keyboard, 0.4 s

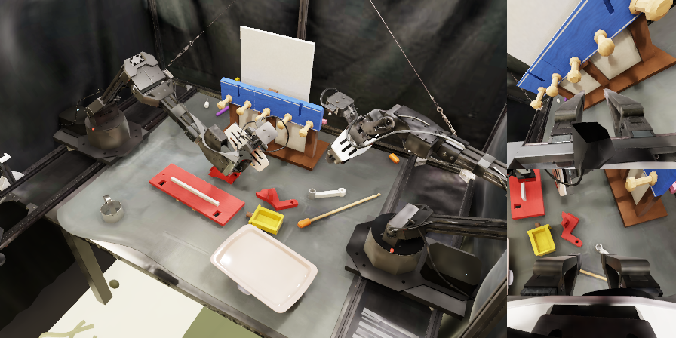R 197 641 745, -39 82 43, 72 -2 70, 24. L 15 737 948, 36 26 90, 66 61 -44, 32. Camera 855, 0 68 74, 100 0 0

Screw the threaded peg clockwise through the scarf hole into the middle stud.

L> a3 r11 w6 k5 q3 l25
